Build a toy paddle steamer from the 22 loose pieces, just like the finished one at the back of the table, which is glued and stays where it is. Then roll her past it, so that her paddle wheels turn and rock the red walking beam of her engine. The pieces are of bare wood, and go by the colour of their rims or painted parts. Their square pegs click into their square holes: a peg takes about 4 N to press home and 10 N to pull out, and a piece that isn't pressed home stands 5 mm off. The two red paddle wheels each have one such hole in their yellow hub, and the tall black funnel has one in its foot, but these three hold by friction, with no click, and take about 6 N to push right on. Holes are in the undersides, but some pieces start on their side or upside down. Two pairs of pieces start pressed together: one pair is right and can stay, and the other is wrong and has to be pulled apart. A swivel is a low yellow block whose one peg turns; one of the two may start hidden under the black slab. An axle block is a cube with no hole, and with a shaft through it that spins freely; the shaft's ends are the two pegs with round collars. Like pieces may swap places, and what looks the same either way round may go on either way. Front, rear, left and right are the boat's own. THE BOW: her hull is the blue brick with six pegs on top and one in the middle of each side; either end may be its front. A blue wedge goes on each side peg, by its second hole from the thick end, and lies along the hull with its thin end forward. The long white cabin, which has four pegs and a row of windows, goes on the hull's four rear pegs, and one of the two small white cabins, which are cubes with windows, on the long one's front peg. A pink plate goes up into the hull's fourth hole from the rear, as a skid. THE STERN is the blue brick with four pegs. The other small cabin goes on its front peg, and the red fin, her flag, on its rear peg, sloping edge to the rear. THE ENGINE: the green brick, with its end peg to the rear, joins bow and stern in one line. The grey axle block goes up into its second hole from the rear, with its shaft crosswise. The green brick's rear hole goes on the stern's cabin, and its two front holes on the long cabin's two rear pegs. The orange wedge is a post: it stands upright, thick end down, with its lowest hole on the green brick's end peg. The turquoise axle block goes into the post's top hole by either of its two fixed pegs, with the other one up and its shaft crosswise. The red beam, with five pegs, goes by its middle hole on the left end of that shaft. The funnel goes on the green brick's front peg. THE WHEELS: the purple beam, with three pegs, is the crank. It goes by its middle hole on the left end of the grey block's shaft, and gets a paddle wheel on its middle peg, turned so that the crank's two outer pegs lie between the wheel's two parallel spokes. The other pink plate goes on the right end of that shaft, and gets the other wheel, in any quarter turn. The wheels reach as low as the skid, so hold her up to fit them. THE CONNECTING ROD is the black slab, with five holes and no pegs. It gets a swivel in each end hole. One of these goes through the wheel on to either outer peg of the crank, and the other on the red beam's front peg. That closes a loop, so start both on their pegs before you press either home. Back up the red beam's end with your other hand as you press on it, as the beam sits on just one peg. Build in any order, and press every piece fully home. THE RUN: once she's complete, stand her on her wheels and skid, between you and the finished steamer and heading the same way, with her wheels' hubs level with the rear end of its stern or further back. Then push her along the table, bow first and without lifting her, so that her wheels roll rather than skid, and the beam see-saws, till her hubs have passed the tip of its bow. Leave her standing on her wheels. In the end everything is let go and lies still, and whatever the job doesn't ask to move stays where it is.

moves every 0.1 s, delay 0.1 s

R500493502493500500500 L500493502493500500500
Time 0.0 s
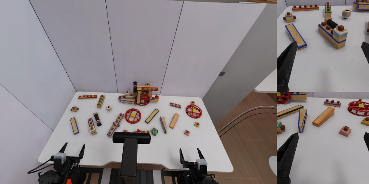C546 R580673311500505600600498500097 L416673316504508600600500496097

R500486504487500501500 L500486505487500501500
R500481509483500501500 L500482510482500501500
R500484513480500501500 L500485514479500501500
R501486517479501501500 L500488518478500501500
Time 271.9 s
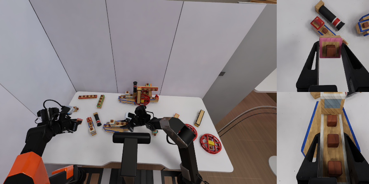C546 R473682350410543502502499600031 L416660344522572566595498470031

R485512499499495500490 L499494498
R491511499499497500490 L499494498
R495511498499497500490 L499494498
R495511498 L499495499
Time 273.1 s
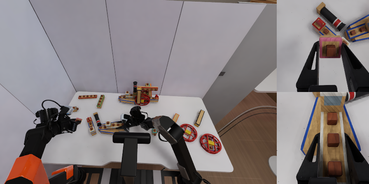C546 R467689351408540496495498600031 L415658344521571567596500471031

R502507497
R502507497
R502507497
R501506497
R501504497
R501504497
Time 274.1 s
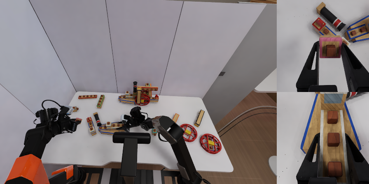C546 R468690351409541496495499600031 L415658344521571567596500471031

R500502499 L516498502502500493490
R500503499 L531496504504501486490
R500503499 L528498502504503489490
R500503499500500500514 L529497501504504489490
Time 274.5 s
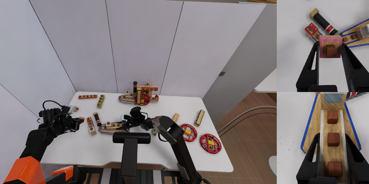C546 R468690351409541496495499600031 L422657345528566570595490471031

R500503499500500500508 L535496502503504485490
R500503499500500500506 L530497501503505489490
R500499503 L531497501502506488490
R501498503 L536496502501505483490
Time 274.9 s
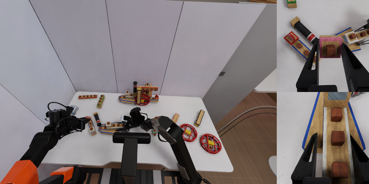C546 R467692350409542495494499600039 L431656347539558571592476469031

R501498502 L527498500500505489490
R511493502 L528499500500506489490
R522488503 L535496502499506484490
R528477503500503499500 L538498501498508483490
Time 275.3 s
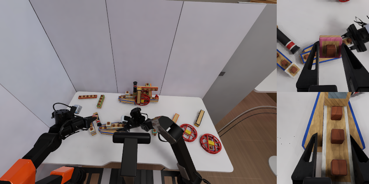C546 R469692349409542494494500600039 L442654348553548570584459465031

R526466505501505500500 L534500501497509486490
R521462504502504501500 L528502501497507489490
R521462502502505501500 L526502502496506489490
R523462501501506500500 L526501501495507489490
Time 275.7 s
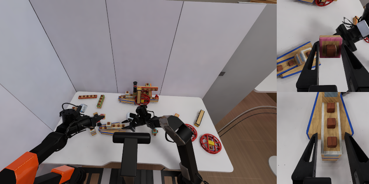C546 R478683350410543498498501600039 L454652349567538564572443460031

R524460499502507499500 L526501501495507489490
R517469501502505500500 L518503501496505494490
R518470498502505501500 L518503500496506494490
R524471497501507500500 L522500501495507491490
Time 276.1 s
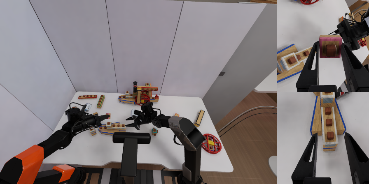C546 R486673350411545504504501600039 L461651349575532558561433458031

R529468496500509499500 L525501501495507490490
R520472498502506500500 L518504501496505494490
R520473496502506500500 L518504500495506494490
R526473495501507499500 L521501500494507492490
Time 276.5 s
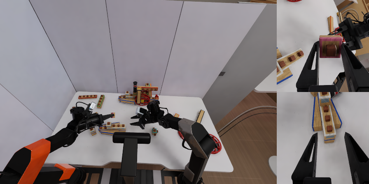C546 R494665348412546510512502599039 L468650350582526551550424458031

R531470494500509499500 L525501501493508491490
R522474497502507500500 L518504501495506495490
R522475495502506500500 L517505501495507496490
R527475494500508499500 L521502500493508493490
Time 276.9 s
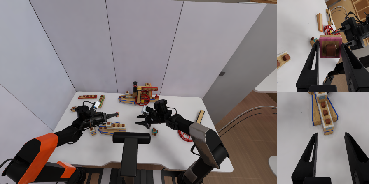C546 R504658346415549517521503598039 L476650350589520541538417460031

R533473493500510499500 L524500501493508492490
R522476495502507500500 L517503501495506496490
R524478495501508500500 L515503501496506497490
R529479493499510499500 L516501500495506495490
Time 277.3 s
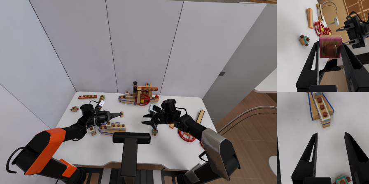C546 R512651344418551524530504595039 L481649351593516534529412463031

R535477492499511498500 L519500500495507494490
R523479494502507500500 L514504500496505497490
R525482495501509500500 L508504500498503499490
R532485493498512499500 L503502499
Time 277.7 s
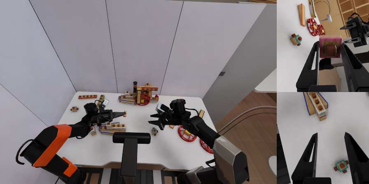C546 R522646341422554532541506591039 L486649352595512528521409465031

R537484492497513498500 L502500498
R537483491497514499500 L502500498
R538486492496516499500 L502499498
R529490494497513499500 L501500498
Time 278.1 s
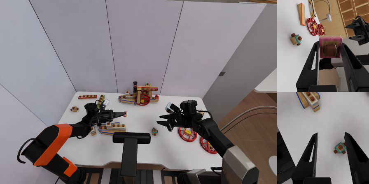C546 R537642338431559541558512580039 L487649351596512527521408465031

R529493495496514500500
R533497495494517500500
R535501496492519500500
R533502496493518501500
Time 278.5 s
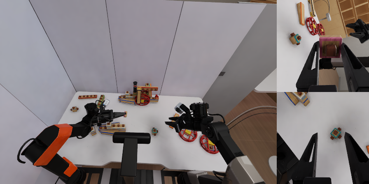C546 R547642337439563547571518568039 L487649351596511527521408466031

R521501498496511500500
R517502499496510501500
R517505500495511501500
R518506500495512501500
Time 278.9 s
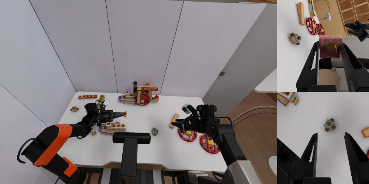C546 R557644337447567552582525551039 L487649351596511527520408465031

R510503499497507501500
R509502499498506501500
R509503499498506501500
R509503499498506500500
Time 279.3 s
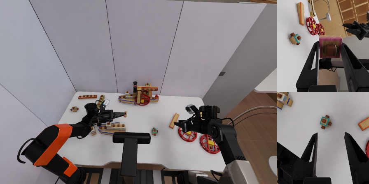C546 R561646337451569554586528542039 L487649351596511526520408465031

R508503499498506500500
R508502500498506501500
R509503500498506500500
R508503500498505500500
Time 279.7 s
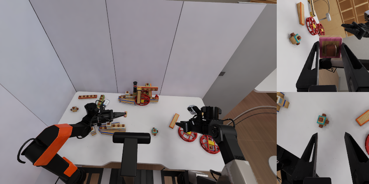C546 R563647337454570555588530535039 L487649351596511526520408465031

R505502499499503500500
R503500499
hold
hold
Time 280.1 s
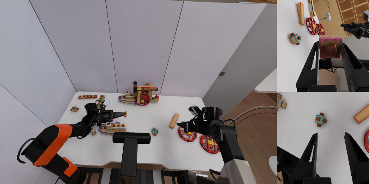C546 R564648337455571555589531533039 L487649351596511526520408465031

hold
R513506501498508501500
R524513502495516501500
R532518503498516496500
R534517504504511490500
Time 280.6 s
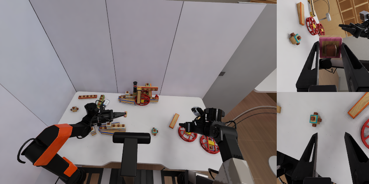C546 R572652337464573558593532517039 L487649351596511526520408465031

R522510502504506493500
R513506500506501491500
R512506501508497485500
R511509500509495483500
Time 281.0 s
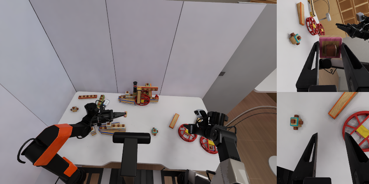C546 R579656338475573563597519516039 L487649351596511526520408465031

R508509500509493483500
R489504502510490492521
R471497504512486500521
R463494505513483503512
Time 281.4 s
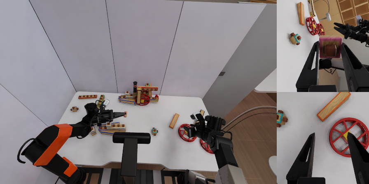C546 R579659339480569570596500528052 L487649351596511526520408465031

R462494504512484503500
R462495504511484503500
R462495504511483503500
R462495504511483504500
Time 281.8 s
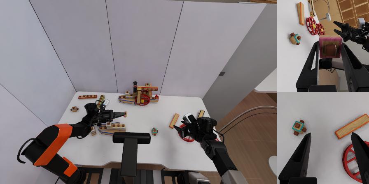C546 R564657342461556573588498548059 L487649351596511526520408465031

R462496504510483504500
R463497504510483504500
R463498504509483505500
R463499505508483505500
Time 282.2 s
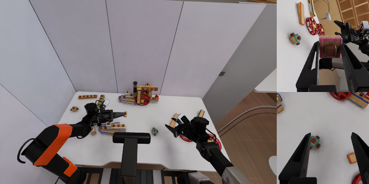C546 R548654343439540568573493568059 L487649351596511526520408465031

R463499505508483504500
R463500506508483504500
R463501505508483504500
R464502506508483504500
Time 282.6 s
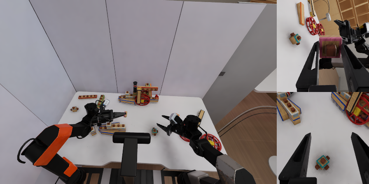C546 R534652345422527557556487582059 L487649351596511526520408465031

R463503506507483504500
R463503507507483504500
R463504506507483504500
R464504507506483504500
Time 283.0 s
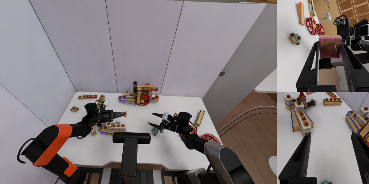C546 R522650346411517542539480590059 L487649351596511526520408465031

R463503507507483504500
R465503508507485504500
R469505507505487503500
R475505506504489502500
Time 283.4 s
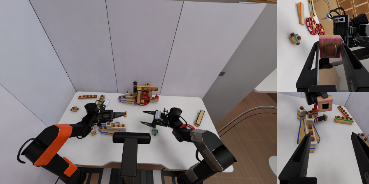C546 R507649348402507521518471594059 L487649351596511526520408465031

R479504504503492502500
R483503503502494501500
R486503502501496501500
R488501502501497501500
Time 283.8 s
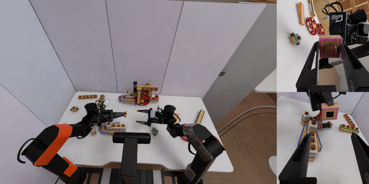C546 R502650349401505513511468594059 L487649351596511526520408465031

R489501501501497501500
R490500501501497501500
R491501500501497501500
R491501501502497501500
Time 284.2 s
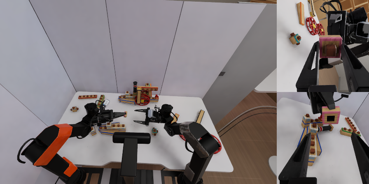C546 R498650349401503510508467594059 L487649351596511526520408465031

R493501500
R496500500
hold
hold
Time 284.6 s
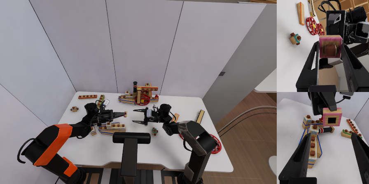C546 R496650349400503508506466594059 L487649351596511526520408465031

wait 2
R490499501
R483498503500500499500
R481499503
R488500502
R490502501
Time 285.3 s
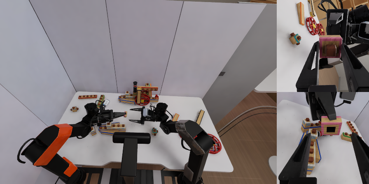C546 R491649350400503507506466594059 L487649351596511526520408465031

R491502502
R490502501499500499500
R491502501
R492501501
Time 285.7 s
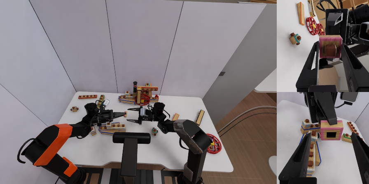C546 R488649350400503507506466594059 L487649351596511526520408465031

R494501501
R494502501
R494502501
R496502501499500500460
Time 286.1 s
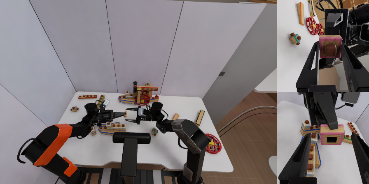C546 R485649350400504507506466594059 L487649351596511526520408465031

R498502501499500500460
R499501501500500499460
R500500500500500499470
R500500500500500500470
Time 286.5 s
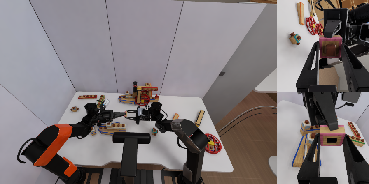C546 R484649351400504507505467594030 L487649351596511527520408466031

R500500499500500500470
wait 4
L501500499500500500523
L501500499499500500523
L500500500500500500519
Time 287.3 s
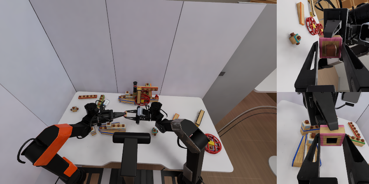C546 R484649350400504507505467594030 L487649351596511526520408466050

hold
hold
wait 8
R512501499497505498490 L489498497
R523502498495510496490 L478497494
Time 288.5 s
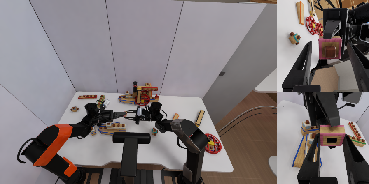C546 R485651351401506509507468595030 L486649351596511526520408466052

R533498496495513496490 L469501503501495503500
R536494494496514497490 L466506513502491506500
R529493494497510498490 L474506513501492506500
R528494494497510497490 L478509518501491507507
